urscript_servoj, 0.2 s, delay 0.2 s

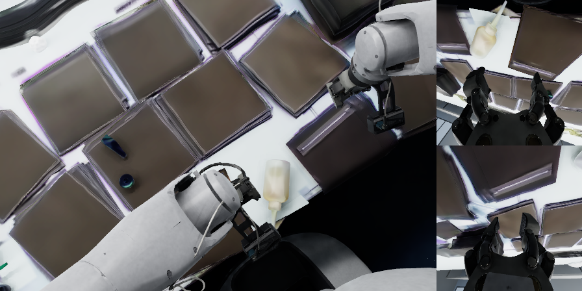R joints 49 -46 -78 -104 -119 -28 -32, 364 -342 132, -1 2 -100, 25 97 1, 45. L joints -24 -74 39 -106 91 -37 9, 314 5 140, -4 -25 -97, -4 97 -25, 89. Camera 281 63 963, 17 -12 -98, -57 -82 0
servoj([0.8558, -0.8100, -1.3649, -1.8211, -2.0691, -0.4941, -0.5591]) # right
rq_move(159) # right
servoj([-0.4187, -1.2913, 0.6755, -1.8428, 1.5898, -0.6490, 0.1520]) # left
rq_move(66) # left

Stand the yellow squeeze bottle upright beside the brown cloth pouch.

servoj([0.8701, -0.8168, -1.3824, -1.8564, -2.1125, -0.4759, -0.5376]) # right
rq_move(160) # right
servoj([-0.4128, -1.4496, 0.6946, -1.8559, 1.7844, -0.5754, 0.1402]) # left
rq_move(68) # left
